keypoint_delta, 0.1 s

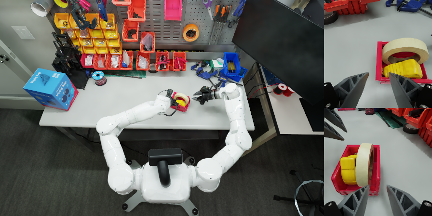R 240 1097 705, -74 62 28, 36 1 93, 29. L 64 1076 665, 24 77 59, 93 -1 -37, 33. Camera 1193, 0 87 49, 100 0 0

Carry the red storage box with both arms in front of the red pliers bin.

R513478507495500491505499513 L490475499511499497488498507
